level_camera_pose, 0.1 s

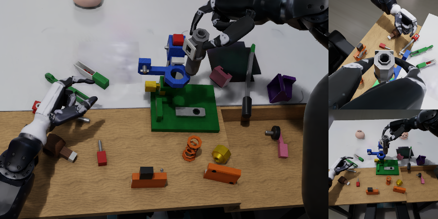R 139 532 513, -64 63 -43, -59 -4 81, 31, tips -3 93 169, -4 143 186, -16 93 120, -33 96 122, -55 97 120. L -67 691 482, 96 2 27, -27 -15 95, 32, tips 0 110 158, 0 164 168, 8 104 106, 27 105 107, 46 109 110. Camera 849, 11 83 54, 99 -13 0
R535633378436563457441496581031t500500500i500500500m500500500r500500500l500500500 L483673370596502527473485595032t500500500i500500500m500500500r500500500l500500500

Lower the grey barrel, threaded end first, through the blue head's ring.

R532632379434562457442496582000 L483672371596502527474486595037i500499500
